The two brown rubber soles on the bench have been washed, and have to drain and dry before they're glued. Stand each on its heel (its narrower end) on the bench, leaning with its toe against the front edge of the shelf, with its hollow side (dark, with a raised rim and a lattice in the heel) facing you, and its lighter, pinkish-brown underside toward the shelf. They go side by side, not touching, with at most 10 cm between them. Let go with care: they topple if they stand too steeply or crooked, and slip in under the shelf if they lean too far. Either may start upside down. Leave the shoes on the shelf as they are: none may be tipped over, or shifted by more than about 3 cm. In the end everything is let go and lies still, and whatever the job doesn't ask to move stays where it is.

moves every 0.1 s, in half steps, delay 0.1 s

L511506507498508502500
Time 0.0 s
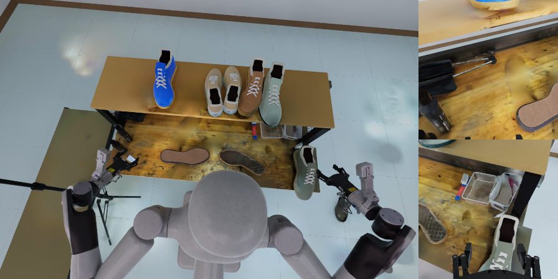C570 R626703292479560578597500526070e613706180 L409730313537557573589502454069e405697189

L522514514497518506500
L536522520493528509500e457516549
L545528524491534511500e450522561
L551522527493536513500
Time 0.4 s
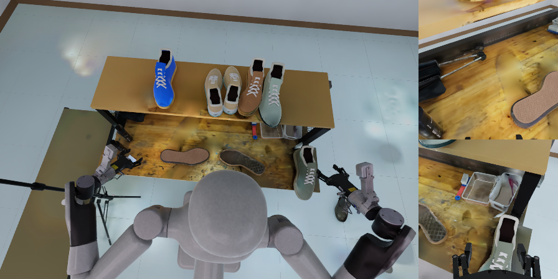C570 R626703292479560578597500526070e613706180 L414733316544562565581504442069e399697196

L553522523492536515500
L556526516492534515500e459498567
L556528512492534515500e465502566
L558522514493534515500
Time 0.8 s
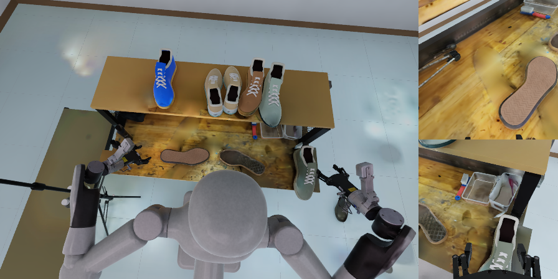C570 R626703292479560578597500526070e613706180 L424739319551571549564508423069e390697209

L558522512494536517500
L559526506494536519500
L557528502494534519500
L558526500494534517500
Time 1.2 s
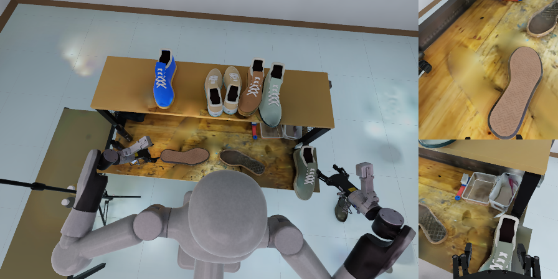C570 R626703292479560578597500526070e613706180 L435743322551579534542511410069e384694223

L558526498494536519500e484488582
L558526496494536519500e489488584
L560520498496534519500
L557522492498534518500
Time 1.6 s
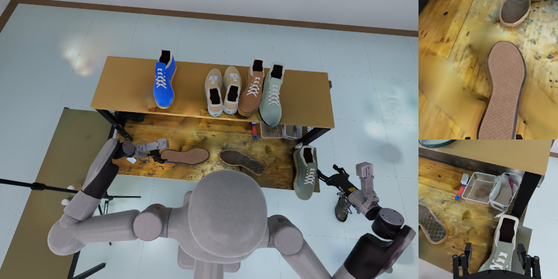C570 R626703292479560578597500526070e613706180 L446748321547586519518511402069e381690238

L557522488498536518500
L549522485498530516500
L541518486497524514500
L529514489499518510500
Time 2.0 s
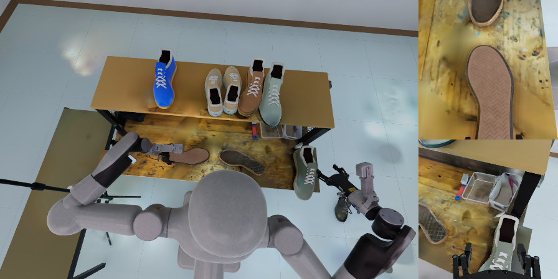C570 R626703292479560578597500526070e613706180 L457752320539592509495511401069e382686253

L521510492499514508500
L510506495498506504500
L504504496
L500504496
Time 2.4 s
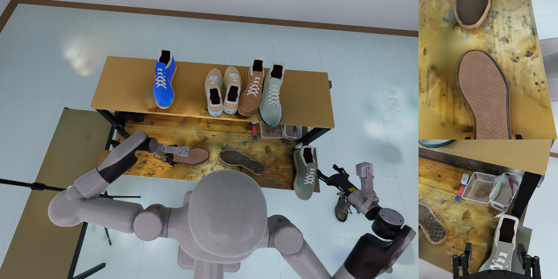C570 R626703292479560578597500526070e613706180 L460753319535593506487511401069e383684259

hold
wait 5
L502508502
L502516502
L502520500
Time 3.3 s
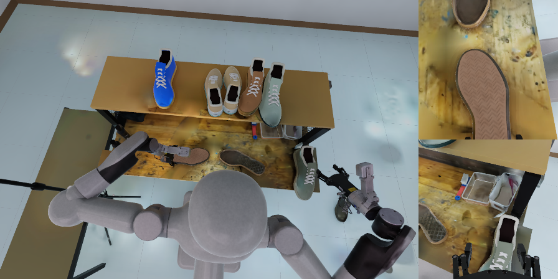C570 R626703292479560578597500526070e613706180 L460755318535593506488511401069e383684259

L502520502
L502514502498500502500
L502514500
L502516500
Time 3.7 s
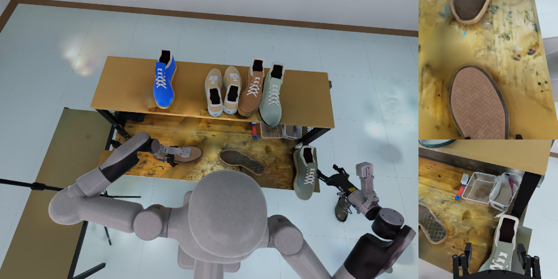C570 R626703292479560578597500526070e613706180 L461758319535594505488510401069e383684260

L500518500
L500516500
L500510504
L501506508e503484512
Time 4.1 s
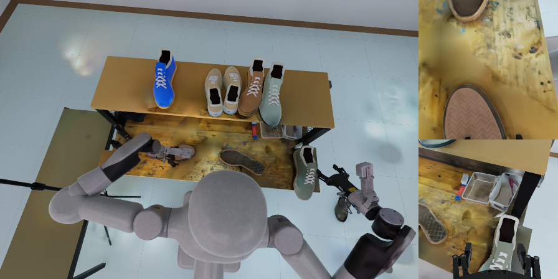C570 R626703292479560578597500526070e613706180 L461761319535594505488510401069e383684261

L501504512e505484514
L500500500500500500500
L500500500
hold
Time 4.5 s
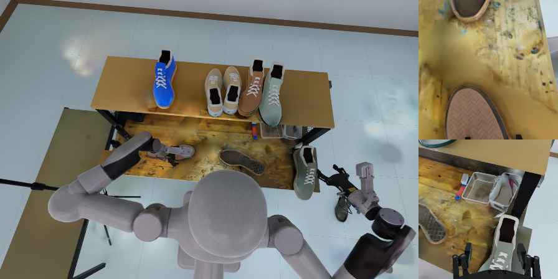C570 R626703292479560578597500526070e613706180 L461761320535594505488510401069e384683262

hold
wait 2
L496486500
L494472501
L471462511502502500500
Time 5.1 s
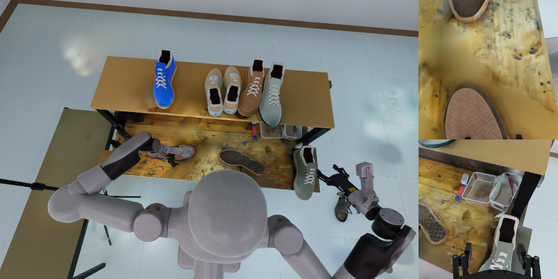C570 R626703292479560578597500526070e613706180 L461760319535594504488508401069e383683261

L450462519506504499500
L426474526
L416484527
L430492523
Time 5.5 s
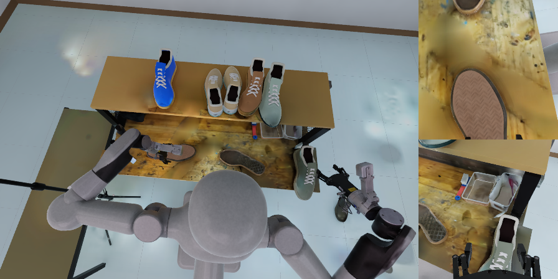C570 R626703292479560578597500526070e613706180 L449755321535594504485510402069e382685255

L450496517
L475496509
L492496505
L500496504
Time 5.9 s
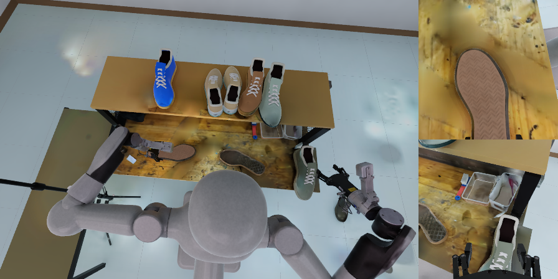C570 R626703292479560578597500526070e613706180 L441755324535594505487510401069e381687251

L500496504
L500496504
L500496504
L500496504
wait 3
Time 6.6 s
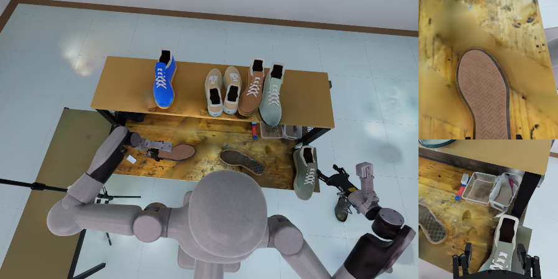C570 R626703292479560578597500526070e613706180 L441754324535594505487511401069e381687251

hold
L500508500
L502516500
L502522498
L502520496
L500520496
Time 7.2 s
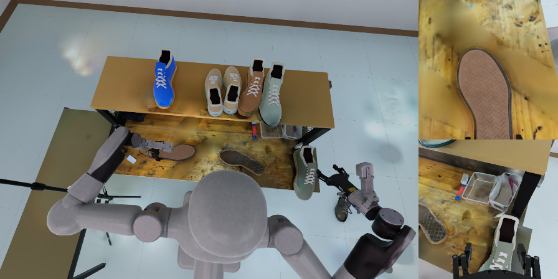C570 R626703292479560578597500526070e613706180 L441756325535593506486511402069e381686252

L500522496
L500524496
L500520496
L498514500
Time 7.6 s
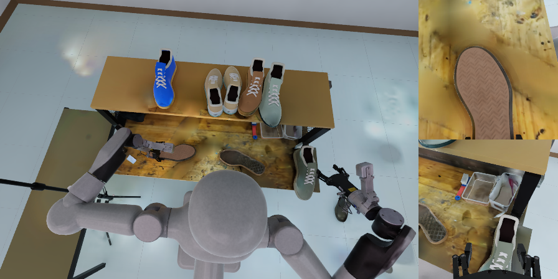C570 R626703292479560578597500526070e613706180 L442759325535593506486511402069e381686252

L499510506
L501508508
L501506506
L500508504
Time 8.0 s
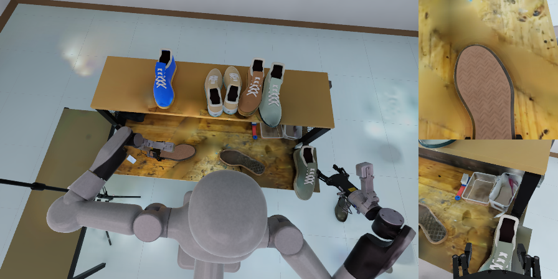C570 R626703292479560578597500526070e613706180 L442760326535593505486511402069e382686254

L500510504
L500508502
L500508502
L500510502
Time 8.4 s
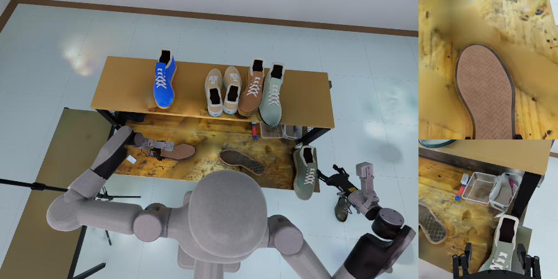C570 R626703292479560578597500526070e613706180 L442761327535593505486511402069e382685255

L498510504
L498510504
L498508502
L500508500494500501500
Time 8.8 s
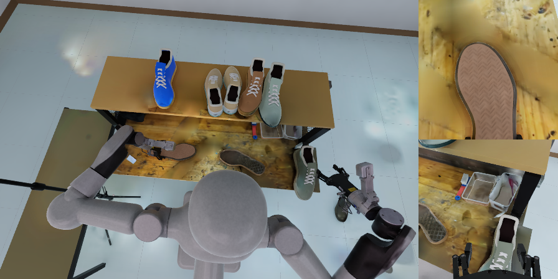C570 R626703292479560578597500526070e613706180 L442762328535593505486511402069e382685256

L500510500488500501500
L500512500488502503500
L498514498488502503500
L498512496488500501500
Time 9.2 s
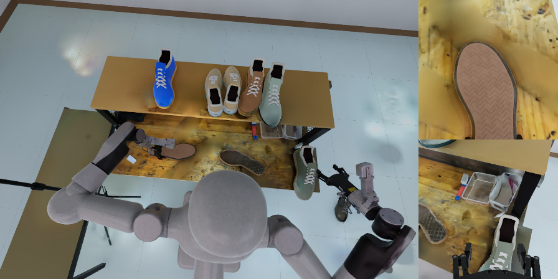C570 R626703292479560578597500526070e613706180 L442763329535594499486505401069e383683261

L498510498494500501500
L498506498
L498506496
L498504496
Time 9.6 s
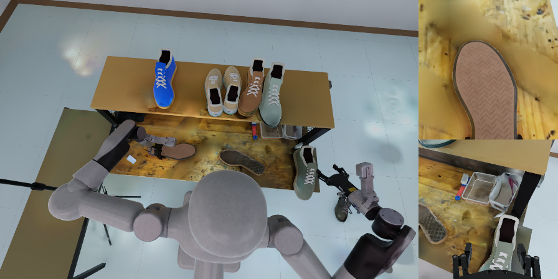C570 R626703292479560578597500526070e613706180 L442764329534594496485501401069e384682264

L498504496
L500504498
L500504498
hold
L500502498498500500460
L500502498498500500460
L500502498500500500460
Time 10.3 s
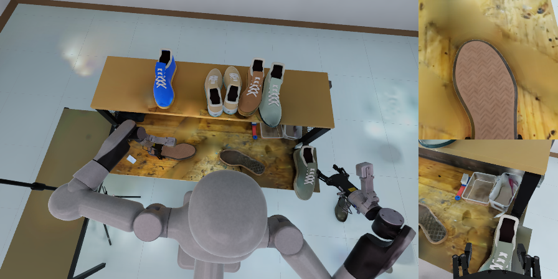C570 R626703292479560578597500526070e613706180 L442764329534594496486501401069e384682264

L500500498500500500460
L500500498500500500460
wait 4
R486502501503496508480 L500476498
R472504503508492517480 L500450498
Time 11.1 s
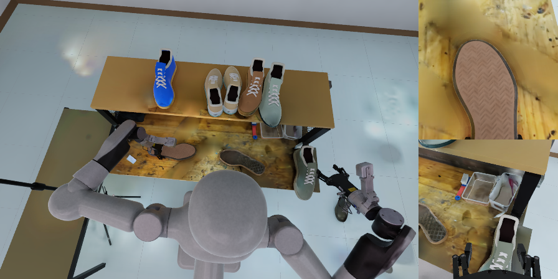C570 R626703292479560578597500526070e613706180 L442765329534594496486501401069e384682264

R456508505511488527486 L538450494495494490490
R448508505513486531500e478502482 L576458492492486479490
R445506508513484533500e478494480 L588466479487486475490
R448514505509486533500 L586466473485486473490
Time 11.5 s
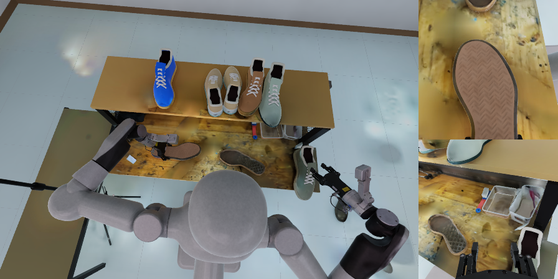C570 R615703293461546579592516536051e611709179 L451757324543590491492494400069e384682263

R444510506512484535500 L583460471481488474490
R443506508511484533500 L579456470479490476490
R441502508511482533500e496512500 L573450470480490478490
R441500508511482533500e498508502 L569448469478492478490
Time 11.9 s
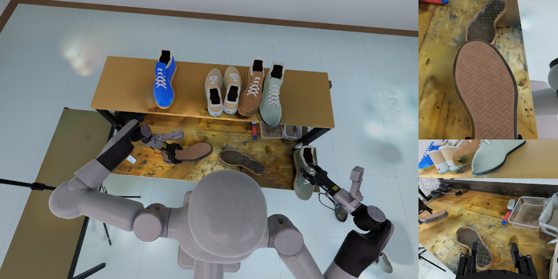C570 R604705295442528577581533549051e608713178 L468749317560578483499480402069e385682265

R443504508509482533500 L563442467476494478490
R441500508511480533500 L559440468476494478490
R437494509511478533500 L555436468476496478490
R437492509509478533500 L553436468476496478490
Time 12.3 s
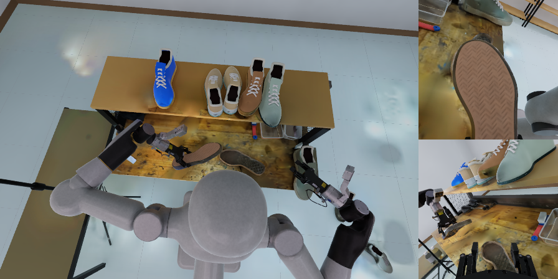C570 R592705296428507569564546562051e609715180 L480738310572564473500461408069e385681267

R436492507509478531500 L549434467474498479490
R434490505511478531500 L545434467474498479490
R432486505511476531500 L541432468474500479490
R432484505509476531500 L539432470474500481490e505488512
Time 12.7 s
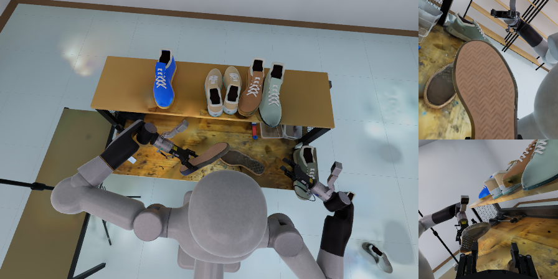C570 R581703298420488559545553572051e611719183 L489727303581547464495445417069e386681268

R430482503509476531500 L537430470474502481490e505488512
R430482499509474531500 L533430470474502481490
R427478497509474529500e529516549 L529428471474504481490
R429476497511474529500 L527428471474504481490
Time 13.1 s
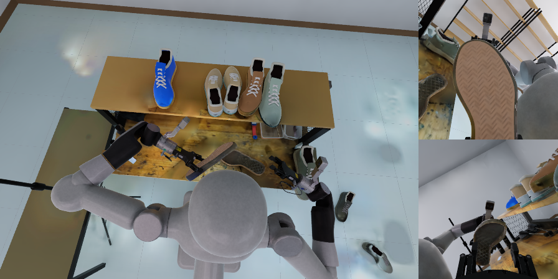C570 R566699298417463542517555582051e615724192 L497711296586524455485429432069e387680270

R427474496509472529500 L525426471472504479490
R427472494509472529500 L523428473472504479490
R427468494509472527500 L519428474474506481490
R427464492509472527500 L517428474474508481490
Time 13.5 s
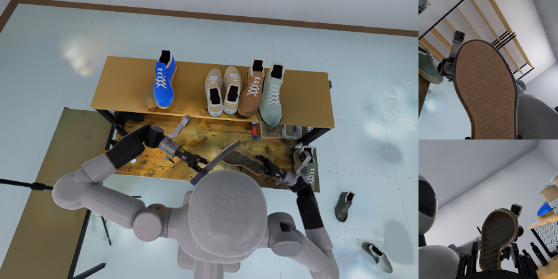C570 R551694297421444524490551586051e618730204 L502697290587501451472419449069e388680272

R425462490511472527500e468570576 L516428476472508481490
R427460490509474529500e448580576 L514430476472508481490
R427454490509472529500 L510430477474508481490
R424454488509472529500 L508428477474510479490
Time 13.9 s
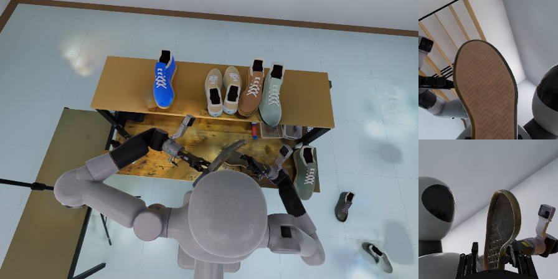C570 R536687295431428506464542583051e612742218 L505683286583479449459414469069e389679275

R434458489508476523500 L506438481478508482490
R445464490506478519500 L505450485482508486490
R461474494505484514500 L503462490487506489490
R471480495503488510500 L501470492491504491490
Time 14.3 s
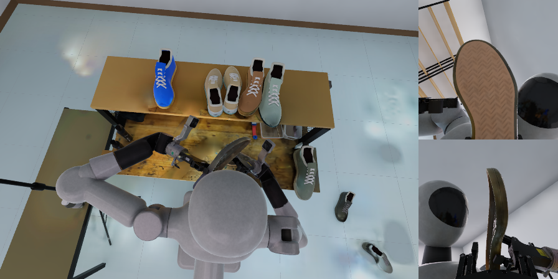C570 R524680293442419492445531578051e601752231 L506672283577462449448416485069e390679277

R486490497501494506500e473512513 L502482496497502494490
R494496501e484508502 L500490498
L500494498
L500494500
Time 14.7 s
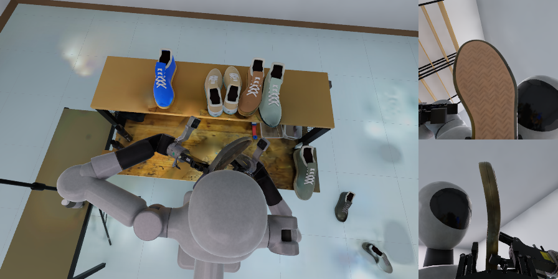C570 R521678292446417489441528575051e597754234 L506670282575458449446417488069e391679278

L500494500
L498494500
L498496500
hold
hold
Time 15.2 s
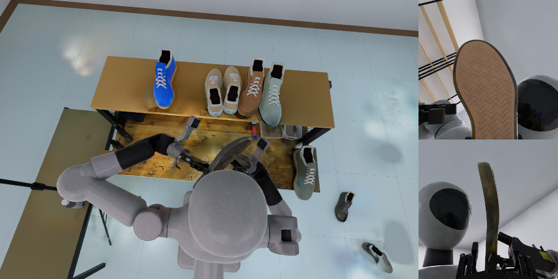C570 R521678292446417489441528576051e596754234 L506670282575458449445417488069e391679278

hold
R492488497
R485476495502500498500
R481462488
R476454486504498498500
R478458486
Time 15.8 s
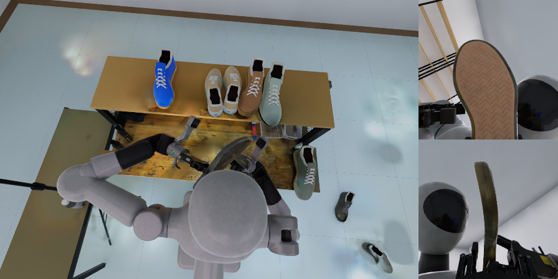C570 R518674292444418490442530576051e595755236 L506670282575458449445417488069e390679278

R483464488
R487474491
R491480491504498500500
R497488492
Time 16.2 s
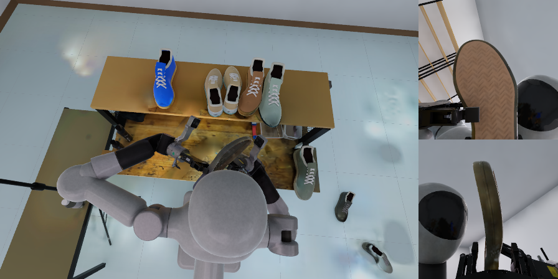C570 R515668291444418489442529576051e593756239 L506670282575458449445417488069e390679278

R499492494
R500496496500500500460
R500498496500500500460
R502498498500500502461
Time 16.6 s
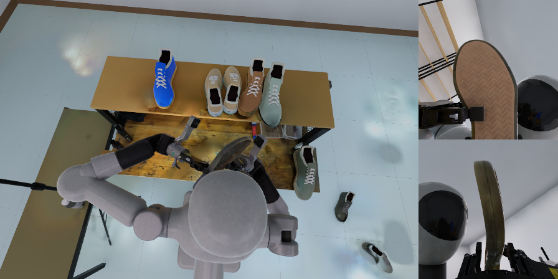C570 R514667291443419488442529576030e593755240 L506670282575458449445417488069e390679278

R502498498500500502480
R504496498500498502486
R504498498500498502486
R504498498500500502486
R504496498
R504496498
R504498498
R504498498
R504496498
R504496498
R504498498
R504498498
R502498498 L500498502498500500514
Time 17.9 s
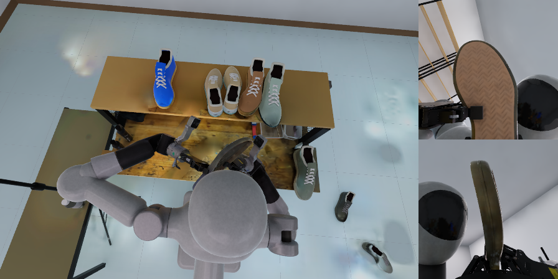C570 R514667291443419488442529576015e593756240 L506670282575458449445417488069e390679278

R502496498 L500500502
R502498498 L500500504
L501500506
L501500506
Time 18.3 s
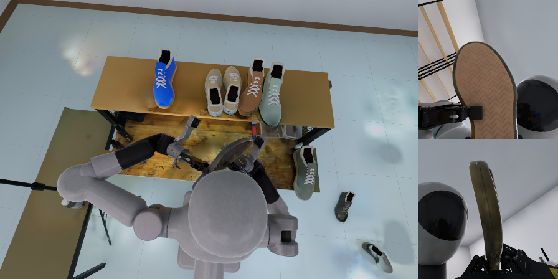C570 R514667291443418488442529576014e593756240 L506669282575458449445417488069e391679278

L499502506
L499502506
L497502508
L497502506
